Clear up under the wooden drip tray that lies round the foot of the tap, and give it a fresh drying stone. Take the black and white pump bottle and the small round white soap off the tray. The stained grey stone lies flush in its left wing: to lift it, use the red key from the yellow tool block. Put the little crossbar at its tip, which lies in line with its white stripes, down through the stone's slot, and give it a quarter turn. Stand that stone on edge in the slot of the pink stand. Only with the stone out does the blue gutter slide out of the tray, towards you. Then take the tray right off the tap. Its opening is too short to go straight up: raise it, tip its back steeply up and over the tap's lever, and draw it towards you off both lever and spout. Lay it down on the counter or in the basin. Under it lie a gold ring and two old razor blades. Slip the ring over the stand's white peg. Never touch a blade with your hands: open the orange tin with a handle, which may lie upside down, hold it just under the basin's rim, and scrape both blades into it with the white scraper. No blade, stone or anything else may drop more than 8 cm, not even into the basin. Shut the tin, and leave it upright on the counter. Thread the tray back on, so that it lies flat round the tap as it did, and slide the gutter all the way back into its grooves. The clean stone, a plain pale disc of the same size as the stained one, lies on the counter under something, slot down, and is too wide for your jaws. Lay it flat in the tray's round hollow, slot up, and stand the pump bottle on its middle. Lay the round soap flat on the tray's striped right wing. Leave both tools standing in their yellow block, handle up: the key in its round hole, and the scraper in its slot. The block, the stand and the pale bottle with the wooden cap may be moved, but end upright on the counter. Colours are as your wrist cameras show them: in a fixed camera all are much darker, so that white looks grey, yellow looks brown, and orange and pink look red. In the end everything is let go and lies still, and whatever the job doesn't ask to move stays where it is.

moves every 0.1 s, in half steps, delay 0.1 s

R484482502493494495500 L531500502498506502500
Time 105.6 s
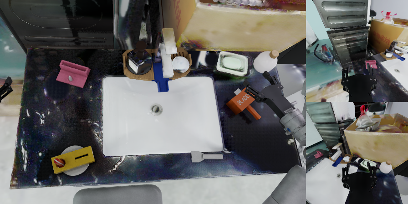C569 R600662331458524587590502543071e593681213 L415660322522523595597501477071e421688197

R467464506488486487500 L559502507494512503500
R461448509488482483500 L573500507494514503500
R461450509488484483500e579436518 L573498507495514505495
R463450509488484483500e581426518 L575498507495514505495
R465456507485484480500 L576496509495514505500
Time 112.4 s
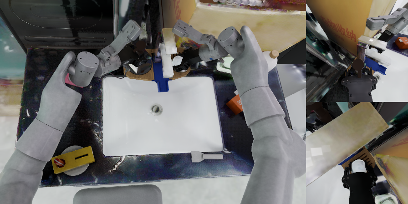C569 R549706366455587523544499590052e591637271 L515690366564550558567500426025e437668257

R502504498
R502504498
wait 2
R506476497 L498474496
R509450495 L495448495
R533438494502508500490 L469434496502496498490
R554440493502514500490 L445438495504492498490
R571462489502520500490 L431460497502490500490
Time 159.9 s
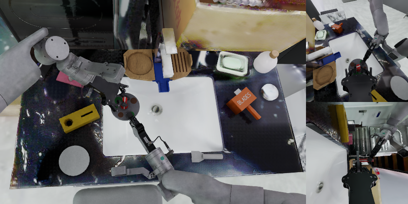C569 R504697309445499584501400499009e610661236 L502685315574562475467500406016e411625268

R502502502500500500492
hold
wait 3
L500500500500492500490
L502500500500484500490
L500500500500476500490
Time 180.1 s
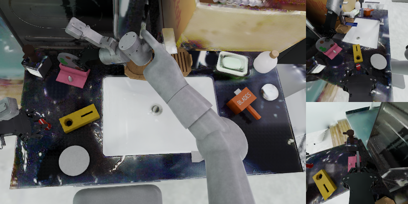C569 R458692353426564520526500597009e558646278 L442691299572562531539500408016e373618209

R500516498
R500518498
R500518498
R500514498
R502514498
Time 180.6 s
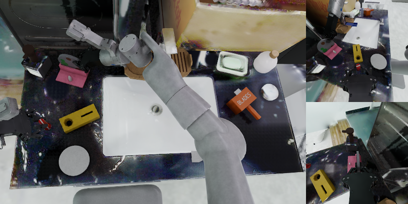C569 R458694354426564520525500597009e557647278 L442691299572562531539500408016e373618209

R502512498
R502512498
R502512498
R502512498
R504512498
R504512498
R504512498
R504512498
R504512498
R504512498
R504512498
R504512498
R504510498500502498520
R504510498500502498520
R502506498500500498516
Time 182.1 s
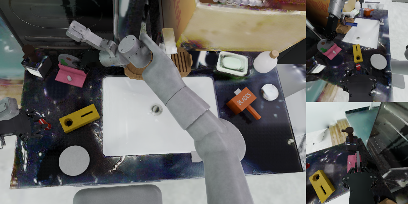C569 R458696353426565520526500596024e557647277 L442691299572562531539500408016e373618209

hold
R498496500
R498494500
R498494500
R498494500
R498494502
R498494502
R498494502
R498496500
R498496500
R498496500
R498496500
R498496500
hold
R518476496 L519502508
R537456491 L538506513
R552448493 L548510514
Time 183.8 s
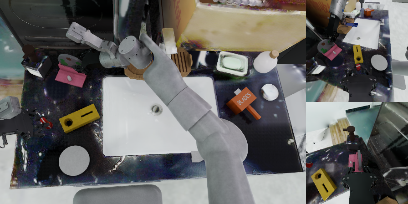C569 R461692352427565520526500597027e561647277 L445691301572562531540501408016e373618212

R550452494 L544510513
R532468496 L529508506
R514488500 L529508506
R504498499 L532510512
L529508506
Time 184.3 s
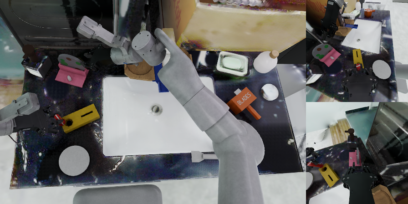C569 R467685351427565520526499597027e569646277 L454694304572562531540500408016e375617219

L515512504
L508516503
L504512503
L500510502
L498510502e500510500
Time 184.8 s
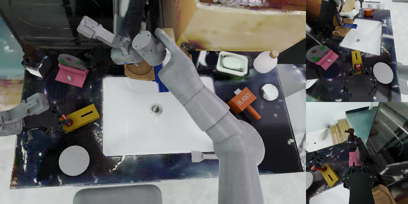C569 R467685351427565520526499597027e569646277 L456696304572562531539500408016e375617223

L498510500e500512498
L494508501
L496506499
L502504498
L502502502
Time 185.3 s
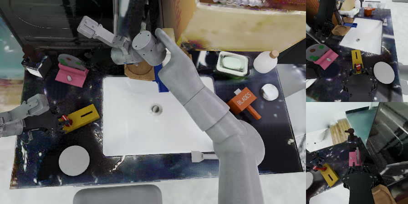C569 R467685351427565520526499597027e569646277 L456698304572562531539500408016e375619223

L502500504
L501502504
L498506502
L498504500
hold
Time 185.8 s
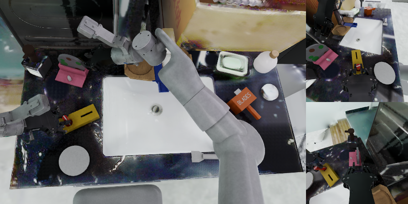C569 R467685351427565520526499597027e569646277 L456699304572562531539500408016e376619224

hold
hold
L500500500502500500518
L500500500502500500518
L500500500500500500514
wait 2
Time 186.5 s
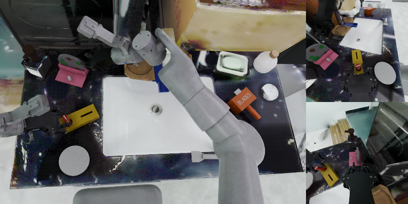C569 R467685351427565520526499597027e571647276 L456699305572562531539501408031e375619222

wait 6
R524500485500512502500 L485484494
R551500469502526504500 L470468488
R554510467502522502500 L470466490
R554514461500522502507 L473464491
R557508460501526504507 L468460488
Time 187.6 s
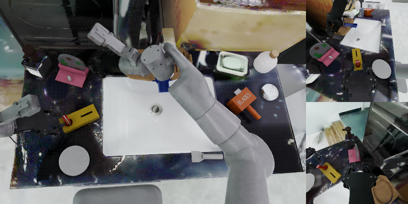C569 R477683346430563534542498591029e580654268 L451694301572562530539500408031e374618217

R550512463500522502500 L471464492
R552514463500522502500 L486480498
R555508459502526504500 L498494500
R550512463500522502500
R548518464500522502507
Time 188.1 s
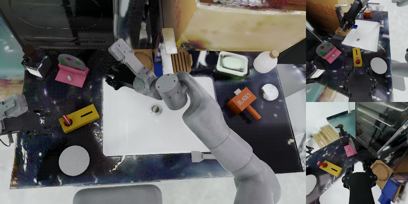C569 R490684337438560550561497579033e590665254 L447689300572562531539500408031e373618211

R560514466502528504507
R546518468498522502500e525522444
R549524474498522502500e525516446
R562522482504528501500
R546522482500522502500
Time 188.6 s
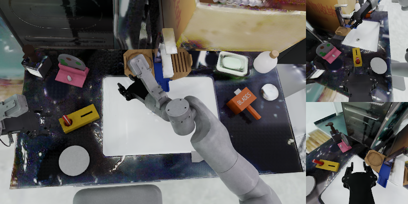C569 R505686333450557566578496563040e595672241 L447689300572562531539500408031e373618211

R542530483499522504506
R557530491502528504506e517512445
R541530489500520502500e517502462
R546532494500522502505
R557534501502528504500
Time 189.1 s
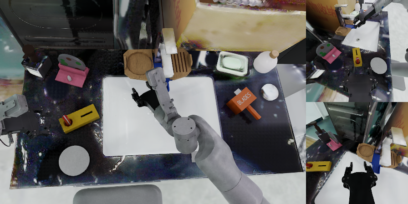C569 R516691331463554576589497546046e598676229 L447689300572562531539500408031e373618211

R546534498500522502500
R542534497500520502500
R546530500502524504500
R544532498500522502500
R524524497498512502500
